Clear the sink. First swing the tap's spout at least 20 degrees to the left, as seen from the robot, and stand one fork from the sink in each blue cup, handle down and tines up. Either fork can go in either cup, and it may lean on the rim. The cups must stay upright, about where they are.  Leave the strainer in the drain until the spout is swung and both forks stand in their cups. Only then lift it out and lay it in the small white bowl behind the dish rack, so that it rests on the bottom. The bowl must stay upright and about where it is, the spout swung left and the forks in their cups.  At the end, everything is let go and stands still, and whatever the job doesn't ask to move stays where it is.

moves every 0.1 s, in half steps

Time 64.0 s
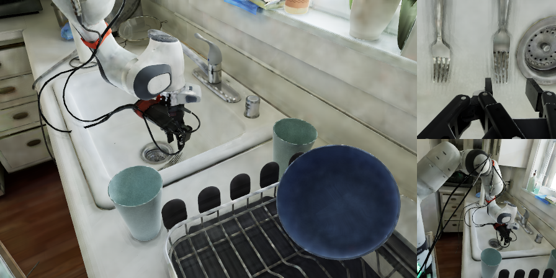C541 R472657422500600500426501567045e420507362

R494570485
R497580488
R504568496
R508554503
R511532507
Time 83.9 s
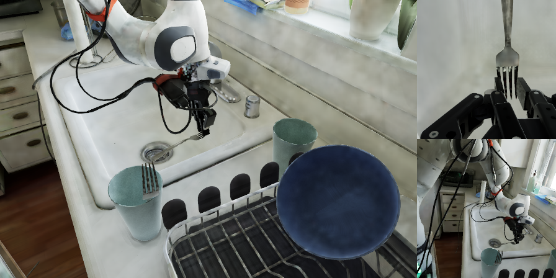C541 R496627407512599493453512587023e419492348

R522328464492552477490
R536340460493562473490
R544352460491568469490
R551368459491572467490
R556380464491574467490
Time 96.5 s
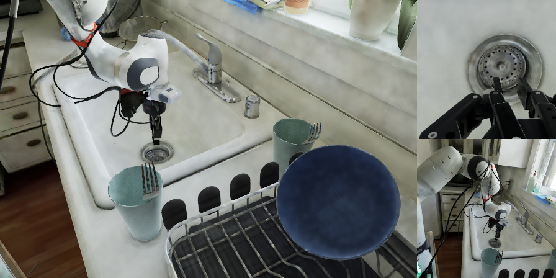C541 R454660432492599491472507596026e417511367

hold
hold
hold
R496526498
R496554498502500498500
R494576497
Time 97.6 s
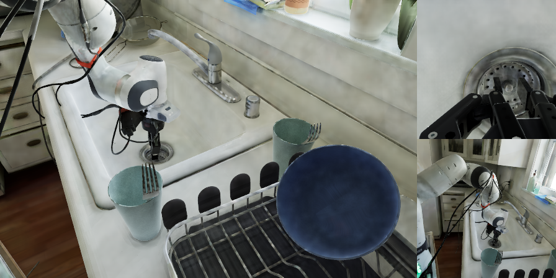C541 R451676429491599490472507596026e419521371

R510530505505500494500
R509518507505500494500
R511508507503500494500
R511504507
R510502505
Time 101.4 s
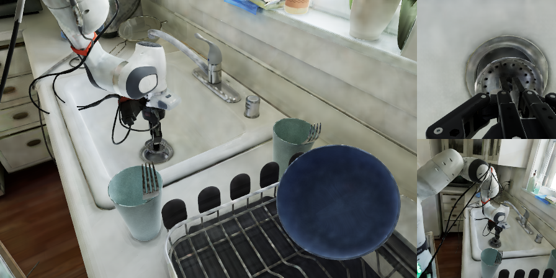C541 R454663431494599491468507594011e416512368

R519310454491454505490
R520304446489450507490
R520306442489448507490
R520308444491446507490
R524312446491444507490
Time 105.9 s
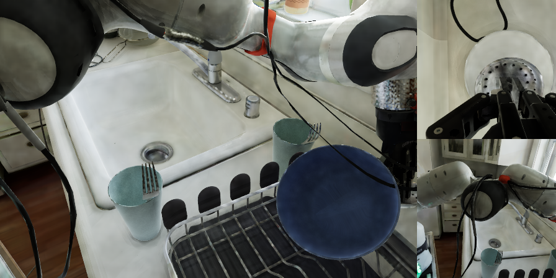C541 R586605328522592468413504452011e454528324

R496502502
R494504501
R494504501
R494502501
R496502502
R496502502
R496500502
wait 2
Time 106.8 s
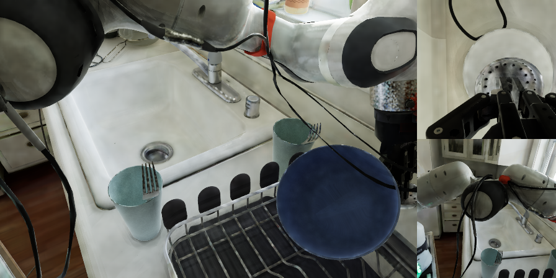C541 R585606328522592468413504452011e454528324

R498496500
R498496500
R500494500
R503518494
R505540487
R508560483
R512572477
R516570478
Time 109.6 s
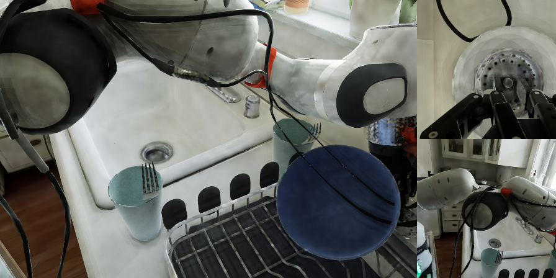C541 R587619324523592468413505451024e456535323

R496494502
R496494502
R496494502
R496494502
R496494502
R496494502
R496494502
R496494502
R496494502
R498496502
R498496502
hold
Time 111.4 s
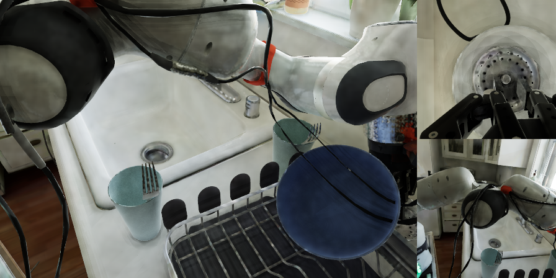C541 R586617325523592468413505451024e455532323

R474408537
R458380554
R445372563
R437378564499504506500
R445420540499504508500
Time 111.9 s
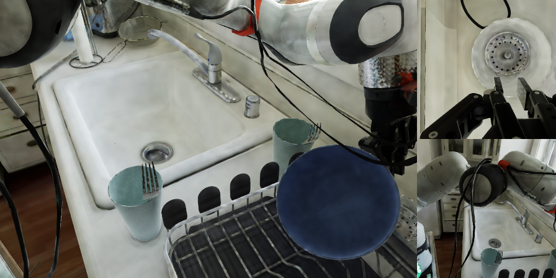C541 R582596336525592469414507450024e450519327

R462460516499504508500
R476494497499502506500
R485510488
R491512491
R497504494
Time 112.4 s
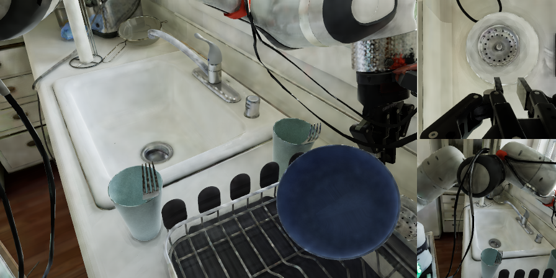C541 R578594337523592469413505451024e448514328

R500498496
R500496498
hold
hold
hold
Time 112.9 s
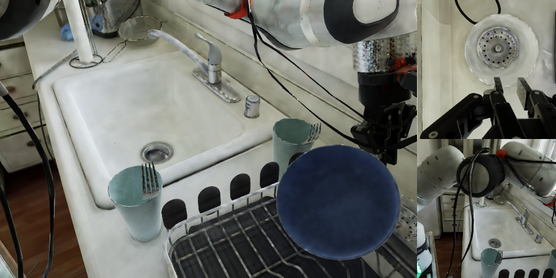C541 R578594337523592469413505451024e448514327

hold
hold
hold
hold
hold
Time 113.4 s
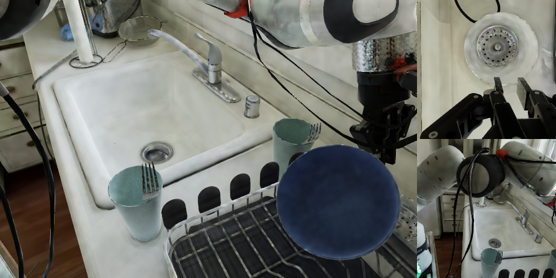C541 R578594337522592469413505451024e448514327

hold
hold
hold
hold
hold
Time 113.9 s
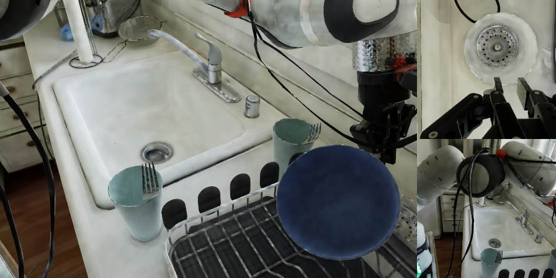C541 R578593337522592469413505451024e448514327

hold
hold
hold
hold
hold
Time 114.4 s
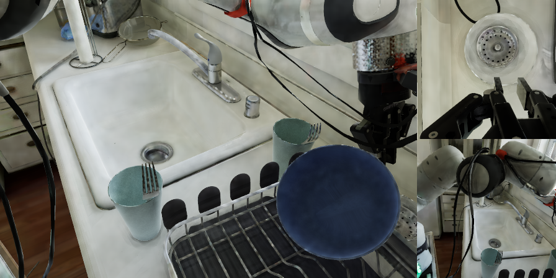C541 R578593337522592469413505451024e448514327

done
